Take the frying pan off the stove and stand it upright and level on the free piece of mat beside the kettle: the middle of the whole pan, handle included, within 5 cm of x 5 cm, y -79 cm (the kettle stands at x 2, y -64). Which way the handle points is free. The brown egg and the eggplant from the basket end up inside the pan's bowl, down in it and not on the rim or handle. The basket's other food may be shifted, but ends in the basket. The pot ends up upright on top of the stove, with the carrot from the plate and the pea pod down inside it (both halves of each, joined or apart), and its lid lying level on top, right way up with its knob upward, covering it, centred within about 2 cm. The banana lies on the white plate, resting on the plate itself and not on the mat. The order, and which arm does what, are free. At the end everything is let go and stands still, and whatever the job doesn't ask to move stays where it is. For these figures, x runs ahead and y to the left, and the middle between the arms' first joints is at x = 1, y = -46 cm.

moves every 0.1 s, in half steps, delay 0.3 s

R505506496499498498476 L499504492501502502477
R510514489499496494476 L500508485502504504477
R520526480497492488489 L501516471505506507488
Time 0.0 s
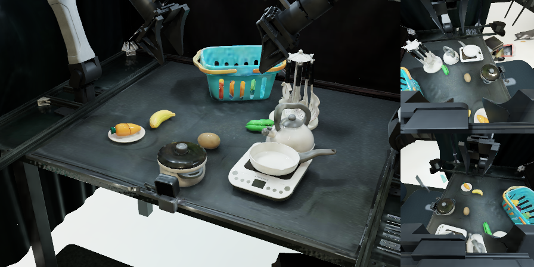C529 R537607514429568519527501596074 L482613538562566457442501418073

R529540472496488482509 L500528456508508509509
R541558458496480476500 L498546440511512515500
R548576446495476469500 L497554434514512518500
R541568458495480474500 L498542455512508512500
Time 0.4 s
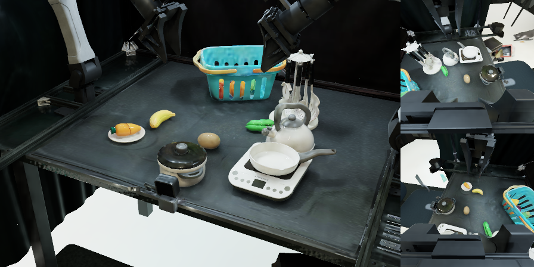C529 R538607513431570518526501596051 L483612536561566456441501420052

R541570458497480473500 L497540453512506512500
R548574455498478470500 L499542448512508512500
R548574455498478470500 L499542448512508512500
R551576456497478469500 L496552447515510515500
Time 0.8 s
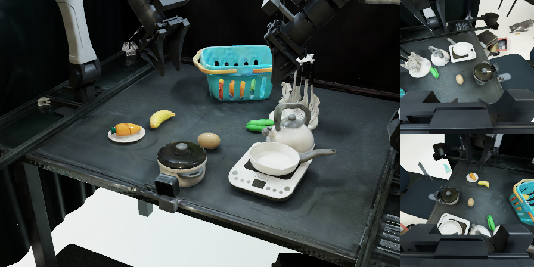C529 R542613508436576511519501598050 L482618527553571454435500424051

R553578453499476468500 L494552441517510514500
R551572458498478470500 L497544444514510511500
R551572458498480470500 L495548448515510513500
R551566462501482471500 L495548454515508513500
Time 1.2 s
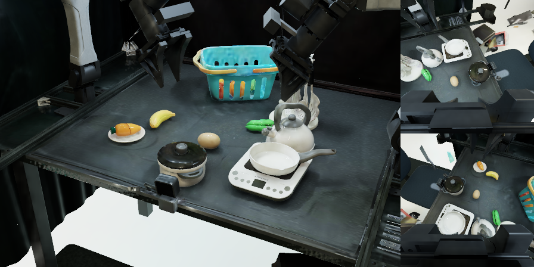C529 R548621501445584505509500600050 L482622517547576455430500428051

R549564463501482471500 L497544453513508510500
R544558472502484475500 L493542459513508510500
R541554478501488478500 L493540468513506510500
R540552482501488478500 L495536474510506509500
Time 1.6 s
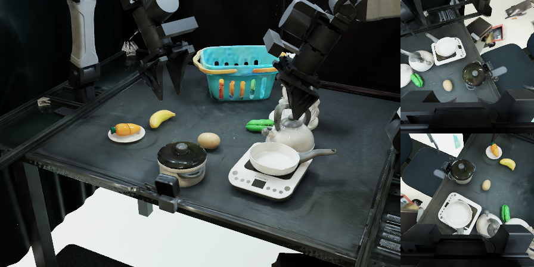C529 R553628495454589500500500600050 L482626510541580456427500432051

R539546485501490478500 L497534477510504509500
R533540490503492481500 L495532485510504507500
R531540491503492481500 L494530485510504507500
R531542491503492481500 L492532486510504507500
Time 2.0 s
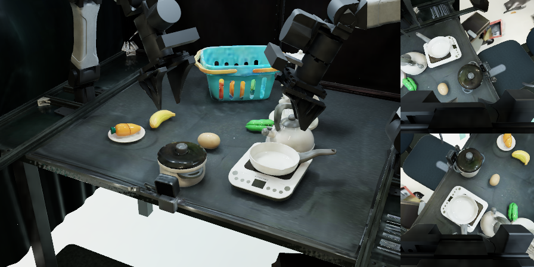C529 R556633491460592497493501600050 L482629504537583458424501435051

R533542490502492480500 L495532483510504507500
R533544490502492480500 L493536484510504507500
R534544492502494480500 L494536485510504507500
R531542495503494481500 L493532490510504507500
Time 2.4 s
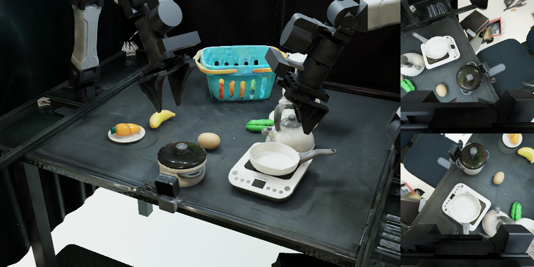C529 R558634489463593495490501599050 L482630501535584458423501436051

R527538497503496481500 L493528494507504506500
R526534500504498483500 L494526496507502506500
R524534500504498483500 L493528499507502506500
R524532500502498484500 L495526498506502504500
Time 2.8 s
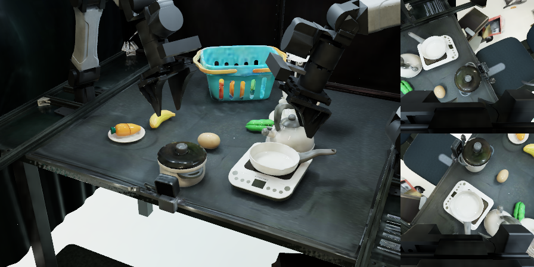C529 R559636488465593495488501599050 L482631500534585459423501437051

R525532502502498484500 L493528499507502506500
R520526502503498488500 L493526499506502504500
R512514501503498492500 L496520500506502504500
R504506500 L496510502
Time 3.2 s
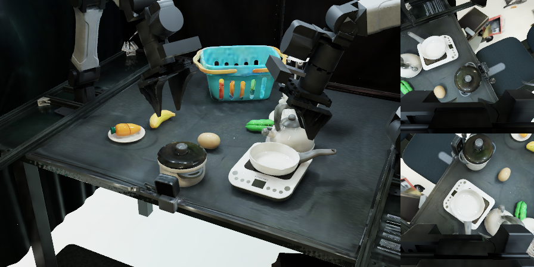C529 R560637487467594495488501599050 L482631499534585460422501437051

L499504503
hold
hold
hold
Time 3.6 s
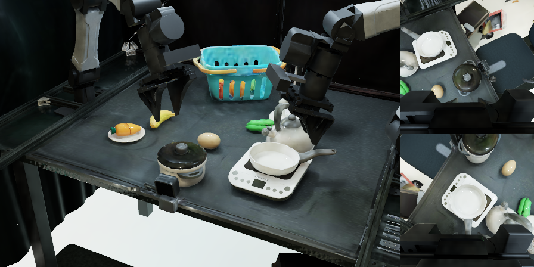C529 R562640487472596495487501599050 L481634499531587462422501437051

R501506502 L506500493
R501512502 L511504486
R503522501 L521514473
R499528503 L525522467
R497534503 L533530460
R497536503500498504500 L533530460
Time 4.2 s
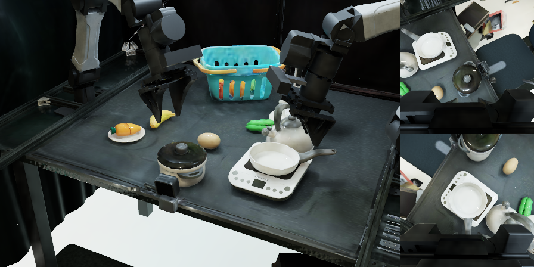C529 R563641488473596496486501599050 L482635498532587461422501437051

R497530503 L528526464
R497524503 L522526475
R495518502 L516524482
R492516501 L513522485
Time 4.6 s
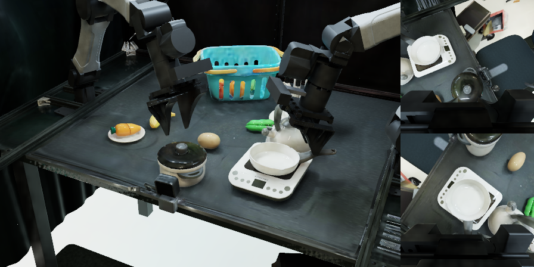C529 R564648488473596496485500599050 L487640491531587462422501437051

R494512501 L511520486
R494506501 L508514492
R494506501 L507514495
R492508501 L505514496
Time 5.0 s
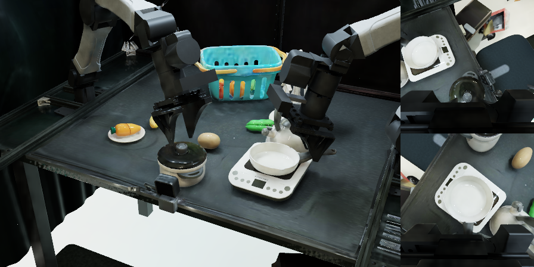C529 R564652488473596496485500599050 L489644489531587462422501437051

R492510501 L502522499
R494512501 L499530503
R494508501 L496534506
R494504501 L492536512506500504500
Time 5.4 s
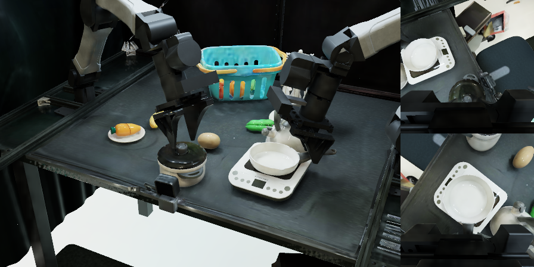C529 R564653488473596496484500599050 L490644487532586461422501437051

R492502501 L492532512506500504500
R492500501 L491528510506500504500
R496500500 L493524510
L493524510
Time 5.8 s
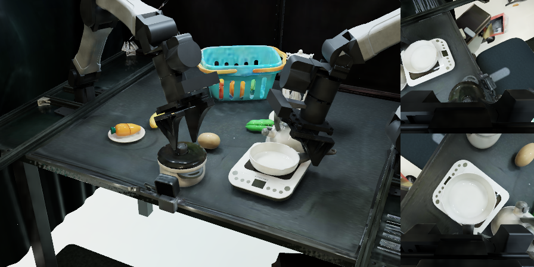C529 R564654488473596496484500599050 L491645486533585460422501437051

L494520507
L498514505
L499508503
L501504502
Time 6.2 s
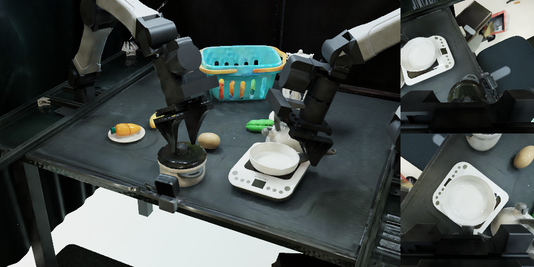C529 R563654488472596496484500599050 L490647487532586461422501437051

L500502500
hold
R501500502500502500460 L500500500500500500460
R501500502500502500460 L500500500500500500460
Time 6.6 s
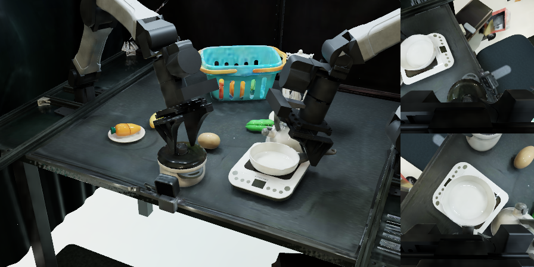C529 R563654488472596496484500599050 L490648488531587462422501437051

R500500500500502500465 L500500500500500500464
R500500500498502501479 L500500500500500500478
R500500500498500501479 L500500500500500500478
R500500500500500500479 L500500500499500498478
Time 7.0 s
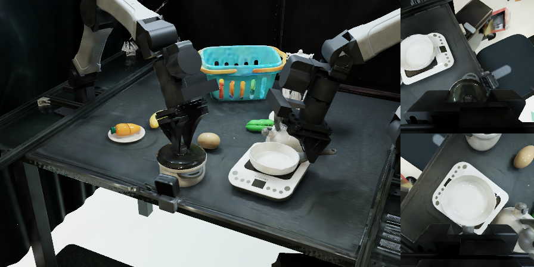C529 R563654488472596496485500599023 L490649488531587462422501437023

hold
hold
hold
hold
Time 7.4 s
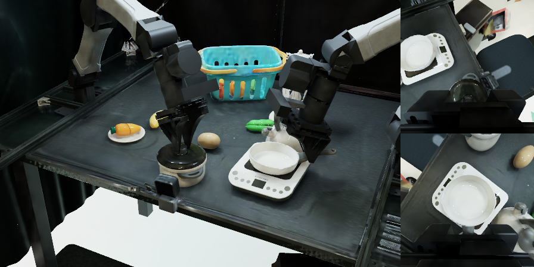C529 R563654488471596496485500599022 L490649488532587462422501437023

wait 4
R490482498499500503490 L503482497497500499490
R480464498499500507490 L509464490494500496490
R482450499499500507490 L509450490494500496490
R482438499500498509490 L511440491494500496490
R498432496499492512490 L519436503490500493490
R517430495499488513490 L522440521490500493490
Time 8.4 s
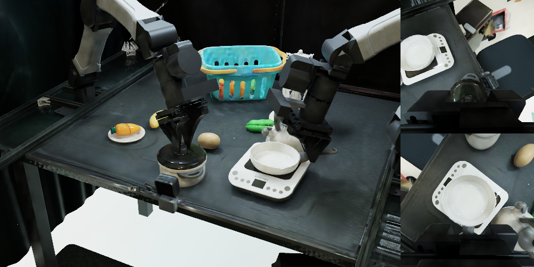C529 R564654488473596496485500599022 L490648488531587462422501437023

R537434504500480515490 L523452547493500494490
R544440516500476515490 L523454568494498496490
R539454520499476512490 L526448569491498495490
R544466531500474509490 L527444567489498494490
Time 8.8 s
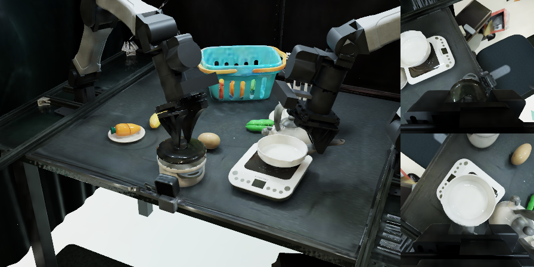C529 R569648488475597495483500599022 L490645489531587462421502438023

R551474537499470507490 L522446565489502494490
R562476541501466506490 L520450570489502496490
R540482526501470506490 L517452549489502494490
R539486529500466504490 L518456551489502494490
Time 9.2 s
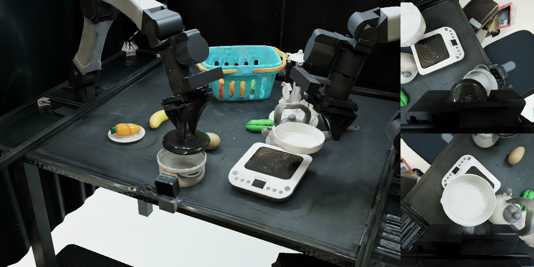C529 R578641493473596493475500597022 L493645500531588465423502437023

R548488536499466503490 L516458556489502494490
R559484546500464504490 L516460572489502496490
R531484532501466513490 L519456553490502493490
R524492535502460514490 L518458551490502493490
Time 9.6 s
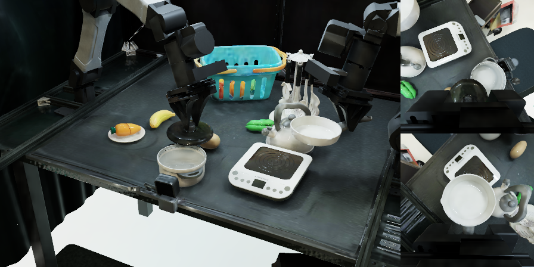C529 R588639499476596489467502594022 L494645510530589465422502437023

R532498543501456513490 L515464555489504494490
R546504554502454510490 L515470570489502496490
R524502540505456511490 L516466552490502493490
R509524540507454510490 L517468549490502491490
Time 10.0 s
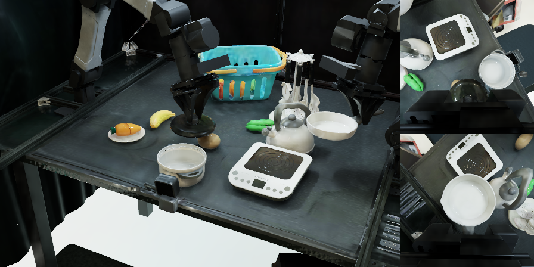C529 R597639505477596485459505591022 L496646520530589466422501437023

R504544540504456509490 L518474551490504491490
R510558542501460506490 L519480564490502491490
R503560538503464507490 L525492572490502491490
R499558529505470507490 L522500571490502491490
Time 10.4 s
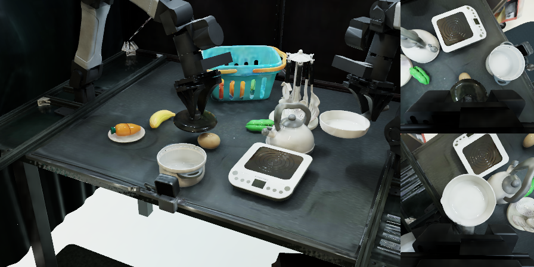C529 R603640511477596482447503585022 L498647528529589466423501437023

R500548520504478505490 L517498558490504493490
R500538511502486504490 L515500548492504492490
R500528509501490502490 L518498536492504491490
R500522504503494501490 L516496532492504491490
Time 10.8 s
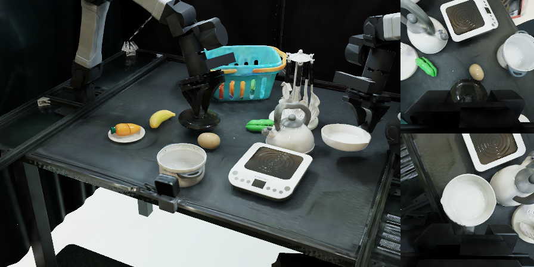C529 R604653517479595477434503575022 L500653541529589465423500436023

R500514504 L514488522492502491490
R502514504 L513488514492502492490
R499512507 L513490505492502492490
R500512504 L513492505492500492490
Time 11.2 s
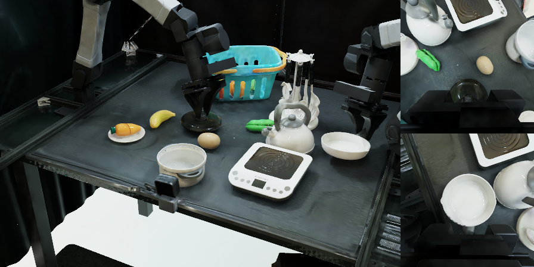C529 R604658518479595476431503573022 L501658548529589464423500437023

R500512504 L511496506493500494490
R500506504 L510492507494498496490
R500506504 L511494506495498498490
R500508504 L511496504495498498490
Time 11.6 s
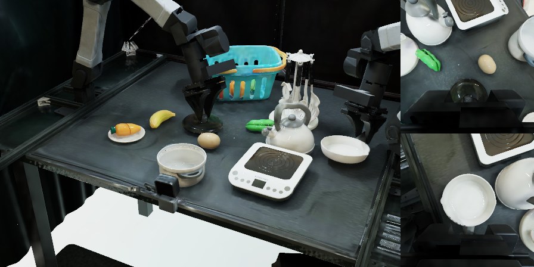C529 R604661518479595477431503573022 L502660548530588463422501438023

R500510504 L511502504495498498490
R502508504 L509506505493498499490
R500504504 L507504506
R500500504 L505500507
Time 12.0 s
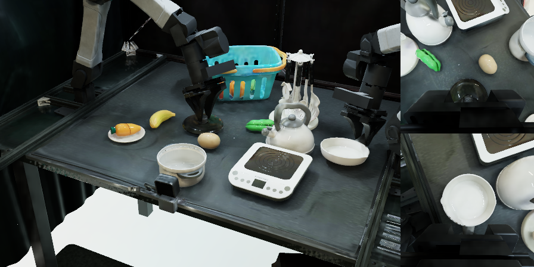C529 R604662518479595477431503573022 L502661548531588463422501438023

R500500504 L505500507
R500498504 L505500507
R500498504 L505500507
R501498506 L505500507
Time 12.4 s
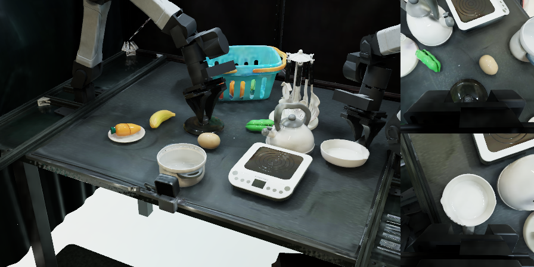C529 R604663518479595476431503572022 L503662548532587462422501438023

R500498504 L505498507
R500498504 L504498505
R500498504 L502498504
R500498504
hold
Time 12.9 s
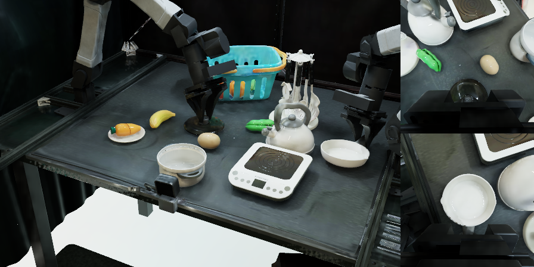C529 R604663518479595476431503572022 L503662548531586461422500437023

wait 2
R499498503500500500530 L501498502502500499536
R499498503500500500530 L503498501502500499536
R499498503500500500527 L503498501502500499532
R499498503500500500506 L502498499502500499511
hold
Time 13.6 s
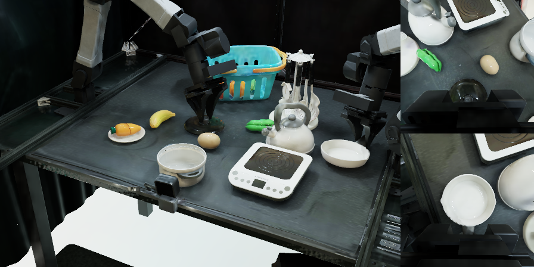C529 R604663518479595477430502572035 L503662549531586460422500437036

hold
hold
hold
R499498503
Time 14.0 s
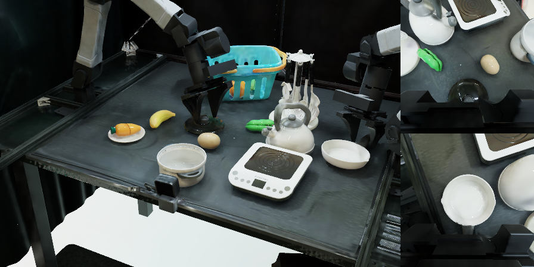C529 R604663518479595476431503572052 L504662549532586460422500437058

R495482513505500502500 L512482493498500496500
R490468522509500505500 L524466490497500493500
R491456519508500503500 L526458489496500491500
R497454503 L522456490496500491500
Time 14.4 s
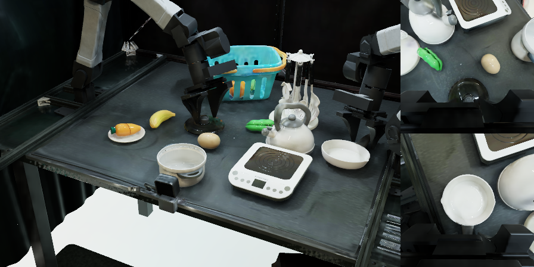C529 R604663518479595477431503572052 L503662549532587461422500437058

R499448507501504502500 L510456493498500495500
R498440516502508504500 L508448494498500495500
R496440537501520506500 L516444493496494491500
R492448547497528508500 L522442490493488488500
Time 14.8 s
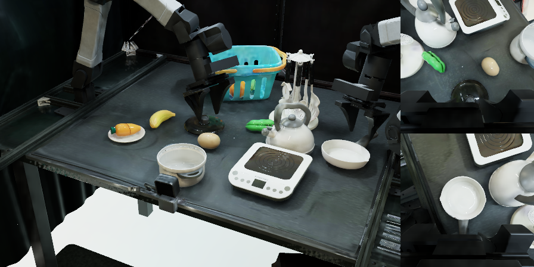C529 R603657522478595480431499572052 L505659549532586461422501437058

R489454555492536512500 L523452492493482488500
R488452553489542514500 L523458492491478489500
R487464536490534511500 L523460492493480488500
R484464538490536511500 L522462490493478488500
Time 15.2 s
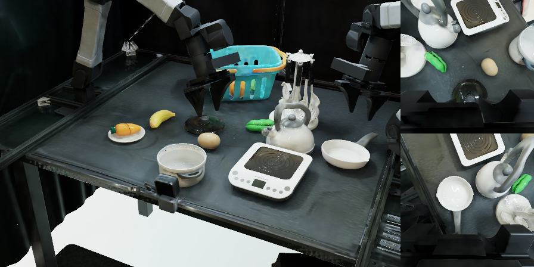C529 R603646530474595484438496578052 L505657549532587462423500436058

R482462543488538512500 L523464492493476488500
R483464540490536511500 L520466491491478489500
R476466541489536514500 L514470492492480491500
R472466545487536515500 L513472490492480491500
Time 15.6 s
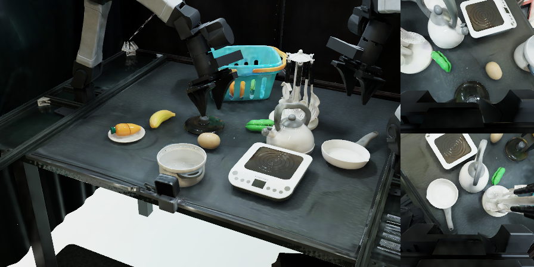C529 R602639540467594488453495588052 L508656549537586465430501429058

R470464552487536515500 L509476492492480492500
R463466551489534514500 L509476492492478492500
R459466551489532514500 L509478490492480492500
R456466554489530516500 L509478490494480492500
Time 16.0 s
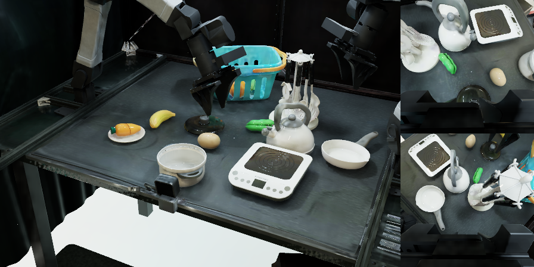C529 R599633550461592493468494594052 L511655549542584466436501423058

R465480530488522512500 L502480490495484493500
R460484528488518512500 L502482490494484496500
R451482539490516511500 L506482489493484494500
R442476552490518513500 L510480487492482492500
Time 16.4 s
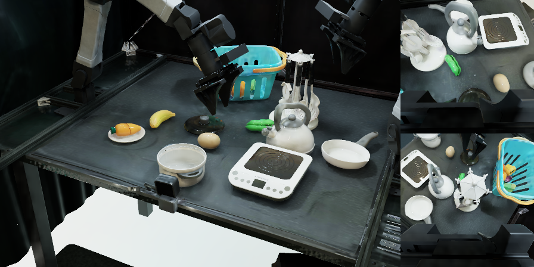C529 R594627562455589498482493598052 L513654549548583470443502418058

R452486530490514511500 L507482486493486494500
R449488529490512513500 L506484489493484494500
R444488537492512512500 L510482489492484492500
R433484551493512514500 L512484488494482492500
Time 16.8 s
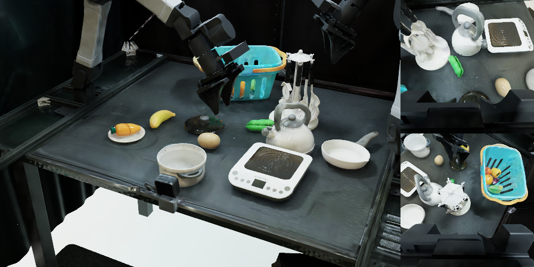C529 R589624571451587501490493599052 L515654549551582472449503414058

R446492530492510512500 L506486489496486495500
R441496530492510512500 L505488487494484496500
R435496535492512512500 L510486487493484494500
R423496549493512514500 L516486486492482492500
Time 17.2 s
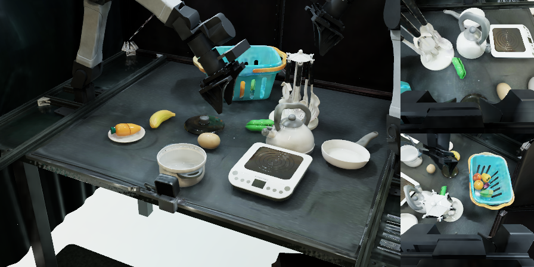C529 R583621580447585504496492600052 L516653548555580475455503411058

R440502526490510511500 L511488486493486494500
R439508525490510511500 L511490486493484494500
R430508529492510512500 L513490485493484494500
R414510538493512514500 L517490484493482494500
